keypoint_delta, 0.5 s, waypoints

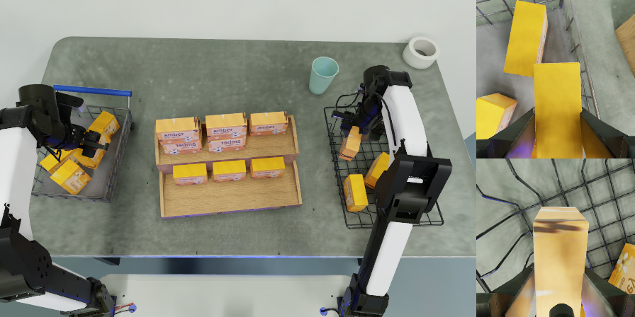R 350 796 451, 0 100 1, 94 0 -34, 34. L -348 722 379, 9 94 33, 96 1 -27, 34. Camera 883, 3 90 43, 100 -3 0

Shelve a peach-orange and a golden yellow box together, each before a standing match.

R506449489514498510482500508 L549482477492500498525498504
